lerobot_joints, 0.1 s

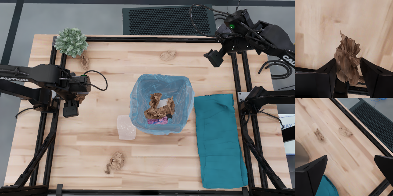R joints -39 63 67 -59 -1 -1, 176 -246 249, 36 45 -82, 78 -62 0, 80. L joints 2 57 44 -73 0 -8, 0 313 113, 0 -4 -100, -99 -17 0, 35. Camera -298 11 1019, 32 0 -95, 1 -100 1
{"right_j1.pos": -39.0, "right_j2.pos": 62.9, "right_j3.pos": 67.4, "right_j4.pos": -59.5, "right_j5.pos": -1.4, "right_j6.pos": -1.1, "right_grip.pos": 100, "left_j1.pos": 2.3, "left_j2.pos": 57.4, "left_j3.pos": 43.9, "left_j4.pos": -72.6, "left_j5.pos": 0.3, "left_j6.pos": -8.5, "left_grip.pos": 44}

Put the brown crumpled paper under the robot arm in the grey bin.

{"right_j1.pos": -39.0, "right_j2.pos": 62.9, "right_j3.pos": 67.4, "right_j4.pos": -59.5, "right_j5.pos": -1.4, "right_j6.pos": -1.1, "right_grip.pos": 99, "left_j1.pos": 0.4, "left_j2.pos": 63.5, "left_j3.pos": 53.9, "left_j4.pos": -71.7, "left_j5.pos": -0.2, "left_j6.pos": -9.0, "left_grip.pos": 0}
